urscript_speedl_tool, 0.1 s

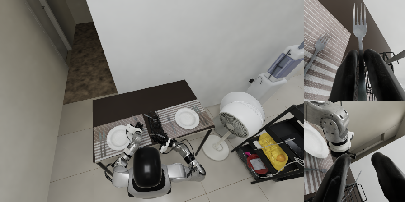R -10 837 365, -91 -12 41, 30 -87 40, 28. L -133 926 504, -6 44 90, 52 -75 41, 5. Camera 1061, -2 79 62, 100 3 0

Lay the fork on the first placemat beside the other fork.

speedl(in_tool([-0.002, -0.012, -0.013, 0.05, -0.02, -0.12]), a=5) # right
rq_move(149) # right
speedl(in_tool([-0.046, -0.024, 0.024, 0.14, -0.03, 0.39]), a=5) # left
rq_move(255) # left
